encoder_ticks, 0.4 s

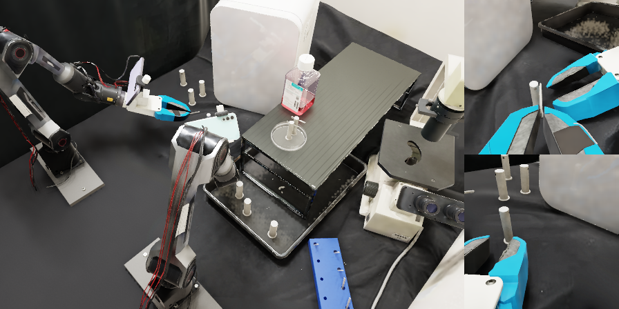R joints 21 118 -42 -44 -53 150, 401 50 26, 53 75 -40, 82 -58 0, 27. L joints 13 86 -17 64 -51 114, 363 114 84, 69 -59 -42, -67 -74 -6, 3. Camera -108 -562 904, 44 44 -79, 71 -71 0
2281,3388,1569,1552,1450,3755,27,2195,3027,1856,2782,1465,3350,3

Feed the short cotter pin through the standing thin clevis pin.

2281,3388,1568,1554,1439,3756,28,2177,3073,1866,2725,1471,3375,0
